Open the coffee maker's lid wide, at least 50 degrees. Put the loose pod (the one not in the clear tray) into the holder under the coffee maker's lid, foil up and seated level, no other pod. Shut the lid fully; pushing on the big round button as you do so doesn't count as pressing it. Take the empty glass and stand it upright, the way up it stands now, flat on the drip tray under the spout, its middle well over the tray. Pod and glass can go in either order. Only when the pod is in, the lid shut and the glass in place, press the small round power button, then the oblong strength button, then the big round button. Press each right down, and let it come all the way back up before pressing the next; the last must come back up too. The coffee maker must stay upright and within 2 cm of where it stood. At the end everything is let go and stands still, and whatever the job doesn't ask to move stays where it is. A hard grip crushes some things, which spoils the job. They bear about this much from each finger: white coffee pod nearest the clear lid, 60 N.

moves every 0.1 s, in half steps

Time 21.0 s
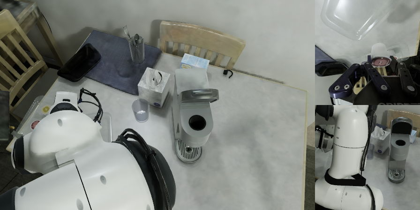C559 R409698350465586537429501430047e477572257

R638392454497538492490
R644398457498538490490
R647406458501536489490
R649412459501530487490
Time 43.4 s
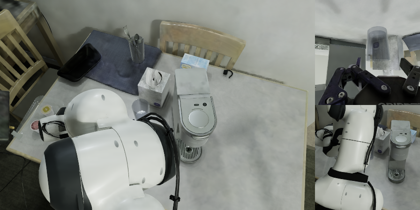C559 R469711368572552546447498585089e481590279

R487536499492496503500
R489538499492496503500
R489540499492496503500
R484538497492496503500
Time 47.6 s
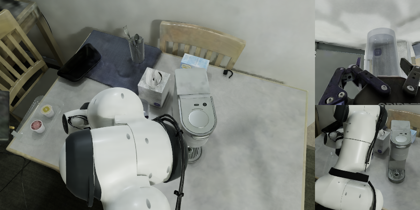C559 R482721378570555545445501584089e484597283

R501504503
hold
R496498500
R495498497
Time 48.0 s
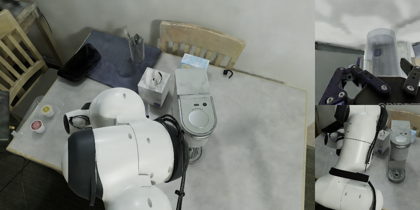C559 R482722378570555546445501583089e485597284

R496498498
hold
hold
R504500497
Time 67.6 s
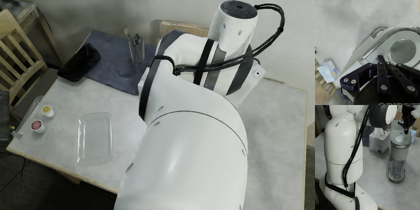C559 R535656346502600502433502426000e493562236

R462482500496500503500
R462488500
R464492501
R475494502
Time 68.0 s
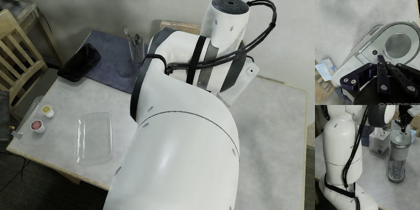C559 R531655346501600501433502426000e492561235

R480500500
R483504499
R481510498
R480512500
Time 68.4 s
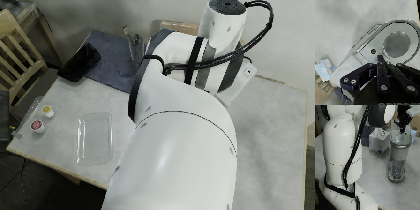C559 R530656346501600500433501426000e491561235

R484508501
R487504505
R490500507
R492498507
R492498507
R492498507
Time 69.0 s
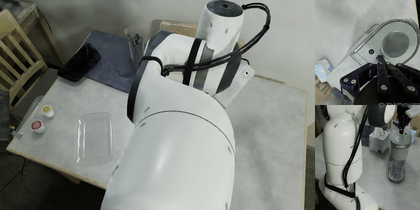C559 R529657345501600499433500426000e491561235

R492498507
R495498506
R498498504
hold
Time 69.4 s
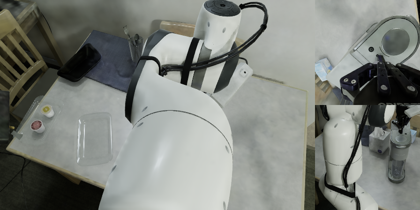C559 R528657346501600500433500426000e491561235

hold
hold
hold
hold
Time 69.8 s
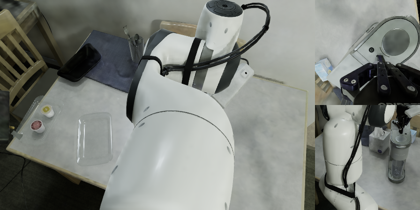C559 R528657346500600500432500427000e491561235

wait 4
R500506500
R500512500
R500514500
R500520500
R500524500
R500524500
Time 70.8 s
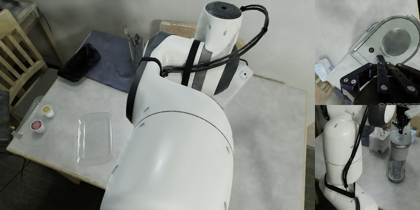C559 R528658346500600501432501427000e491561235

R500528500
R500532500
R500534500
R500540500
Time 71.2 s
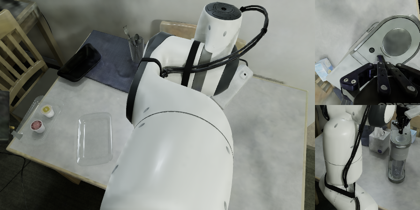C559 R528658346501600501432501427000e491561235

R499546497
R499548497
R500500500500500500500
hold
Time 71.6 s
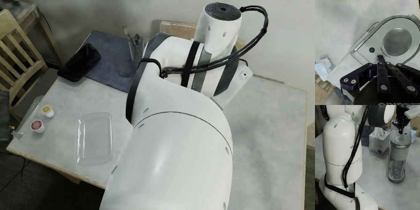C559 R528658347501600502432502427000e491561235

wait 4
R500496500
R500490500
R500486500
R500482496
R499480493
R501478489
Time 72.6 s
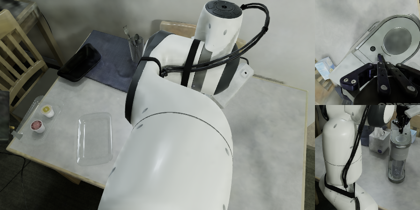C559 R528656347501600502432502427000e491561235

R500480485
R501484478
R500488476
R500492471
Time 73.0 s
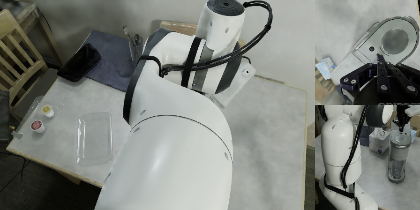C559 R528655346501600502431502427000e490561234

R500496467
R501498465
R501498465
R502498463496498500500
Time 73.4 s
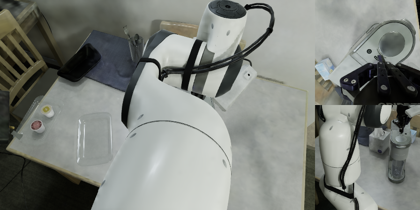C559 R529654344501600502431502427000e489561232

R501498465
R501498465
R502498463
R502498463496496503500
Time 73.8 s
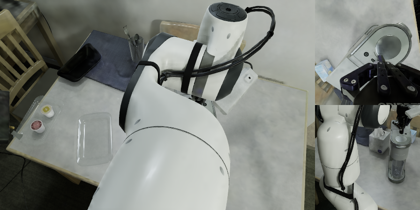C559 R529655341501600501431501427000e488560230

R502498463
R502498463
R502498463
R502504468
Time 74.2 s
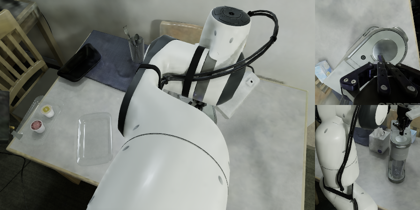C559 R529655338500600501432500427000e487560229

R501508470
R501510474
R500514480
R502516486
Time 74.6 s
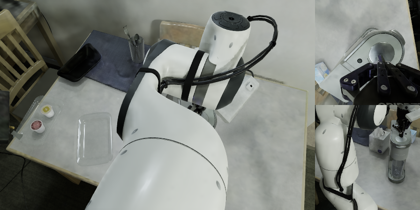C559 R529657336499600499432499427000e486560228

R502516490
R503518493
R505518494
R505518494
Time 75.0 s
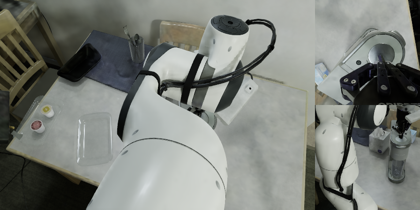C559 R529658335500600499432499427000e486560228

R504522495
R505528494
R505532494
R503538493
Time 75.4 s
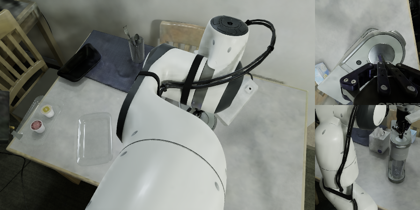C559 R529658335500600500432500427000e486560228

R503544493
R500500500500500500500
hold
hold
hold
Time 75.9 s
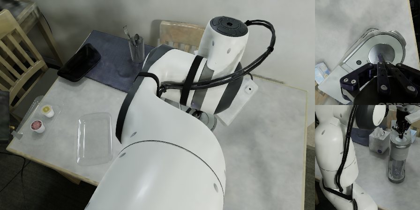C559 R529658335500600500432500427000e486559227

R500486500500500500514
R500470500500500500505
R500450491500500500522
R500434480499500502513
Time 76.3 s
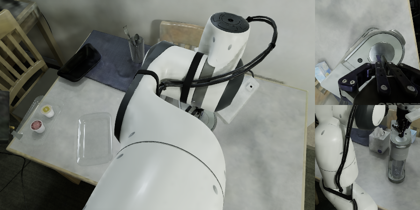C559 R529655336500600501432501427012e485559226

R500432467499500502539
R502438459500500500530
R502446453498498499540
R502454448498498499533
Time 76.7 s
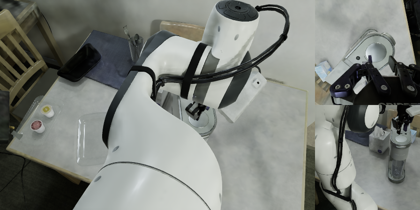C559 R529646332501600501431501428048e482559222

R503458446497498501540
R501462445499498502537
R501474456499498502528
R500486467500498500519
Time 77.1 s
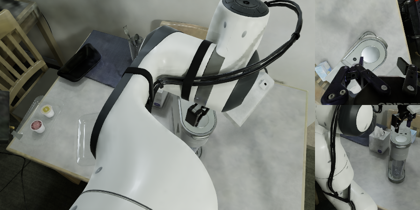C559 R529641327501600501431501428083e479559218

R499494478500498500510
R499500482
R500502485
R501500487
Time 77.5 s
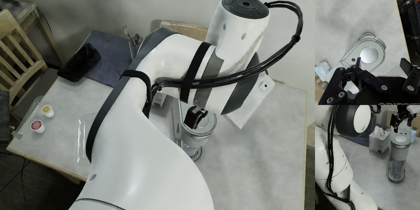C559 R529641325501600501431501427089e478559217

R502498490
R502498492
R500498496
hold
